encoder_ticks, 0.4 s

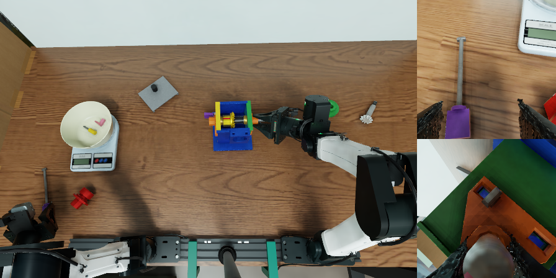R joints 5 104 45 17 -52 92, 383 -92 98, 41 82 -41, -69 -2 -72, 27. L joints 95 100 46 -22 57 75, 109 562 82, 81 23 -54, 24 -97 -5, 49. Camera 68 33 799, 34 4 -94, 0 -100 -4
2102,3235,2558,2243,1455,3096,27,3127,3181,2574,1800,2692,2903,49

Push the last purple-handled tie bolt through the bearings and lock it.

2102,3235,2558,2243,1455,3096,25,3142,3247,2623,1803,2621,2850,49
